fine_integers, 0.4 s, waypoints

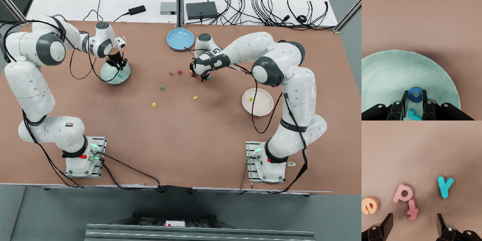R 505 -132 19, -1 0 -100, -65 -76 1, 70. L 556 395 33, -1 0 -100, -2 -100 0, 25. Camera -290 -19 1198, 38 0 -93, 2 -100 1
50484,-13179,1870,29471,-10819,-221,7032,55558,39541,3263,31371,-264,-115,2491

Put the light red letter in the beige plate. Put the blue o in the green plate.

50946,-13193,1334,29503,-10768,-37,7002,55870,39631,2638,31426,-297,-54,4
